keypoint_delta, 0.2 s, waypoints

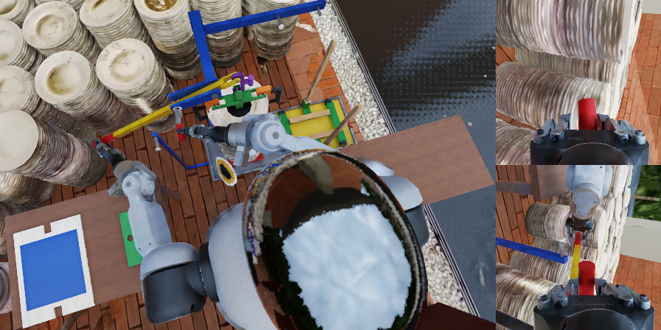R -210 817 302, -90 38 20, -41 -91 -12, 24. L -560 990 328, -69 34 64, -39 -92 7, 38. Camera 1474, 0 97 23, 100 0 0

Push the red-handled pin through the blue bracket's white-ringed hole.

R500500507492478500511521506 L513519497507517502507506499
